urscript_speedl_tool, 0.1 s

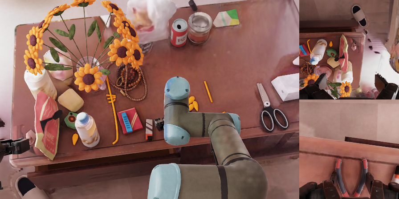R 85 1286 541, 0 100 0, -97 0 -26, 53. L -364 876 327, -7 87 48, -99 -2 -11, 88. Camera 1297, 0 89 46, 100 0 0

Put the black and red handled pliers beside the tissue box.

speedl(in_tool([0.004, -0.003, -0.068, 0.00, 0.00, 0.00]), a=5) # right
rq_move(219) # right
speedl(in_tool([0.000, 0.000, 0.000, 0.00, 0.00, 0.00]), a=5) # left
rq_move(0) # left
